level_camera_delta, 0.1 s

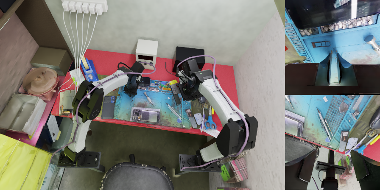R 230 776 393, -8 97 24, 95 0 31, 86. L -53 899 494, 8 97 25, 95 0 -31, 13. Camera 919, 1 88 48, 100 -1 0

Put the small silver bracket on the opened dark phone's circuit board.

R500500500500500500501 L497490508501499499499
